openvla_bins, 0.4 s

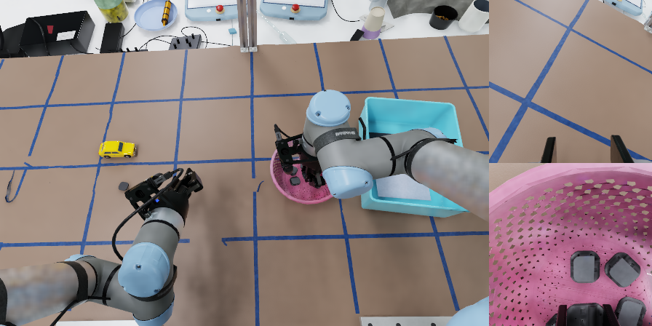R 176 31 813, 5 43 90, -20 -88 43, 29. L -156 35 736, 2 -48 87, 85 -45 -27, 42. Camera 806, -5 -42 -91

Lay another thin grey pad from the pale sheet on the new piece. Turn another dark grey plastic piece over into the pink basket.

128 129 131 128 128 128 1 125 128 129 124 128 125 123
